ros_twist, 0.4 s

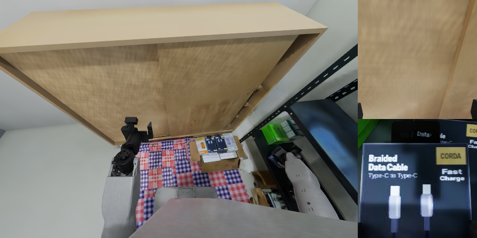R 374 -705 69, 30 -43 -85, -82 -58 0, 84. L 446 245 432, 94 -1 -35, -1 -100 0, 89. Base. Camera 160 58 932, 53 0 -85, 0 -100 0

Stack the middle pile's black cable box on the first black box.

right_twist: {linear: {x: -0.010, y: -0.093, z: -0.014}, angular: {x: -0.02, y: -0.01, z: -0.17}}
right_gripper: {position: 0.079}
left_twist: {linear: {x: 0.000, y: 0.000, z: 0.000}, angular: {x: 0.00, y: 0.00, z: 0.00}}
left_gripper: {position: 0.089}
cmd_vel: {linear: {x: 0.000, y: 0.000}, angular: {z: 0.000}}
